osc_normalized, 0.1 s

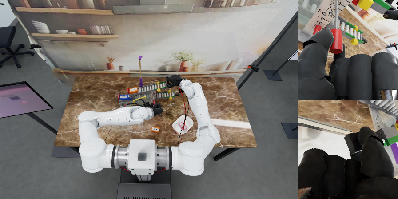R 597 -162 255, -6 75 -66, -100 -9 0, 10, tips 17 -133 202, 20 -152 185, -24 -127 100, -12 -128 91, 9 -120 81. L 446 -60 199, 85 21 -48, 8 -96 -26, 14, tips -16 131 201, -10 148 190, -28 125 101, -16 123 93, 2 118 87. Camera -164 -33 1264, 53 1 -85, 3 -100 0

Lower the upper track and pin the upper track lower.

[0.004, -0.013, -0.043, 0.044, -0.007, 0.002, 1.00, 0.000, 0.000, 0.000, 0.000, 0.000, 0.000, 0.000, 0.000, 0.000, 0.000, 0.000, 0.000, 0.000, 0.000, 0.000, 0.005, -0.003, -0.031, -0.005, -0.004, -0.015, 1.00, 0.000, 0.000, 0.000, 0.000, 0.000, 0.000, 0.000, 0.000, 0.000, 0.000, 0.000, 0.000, 0.000, 0.000, 0.000]
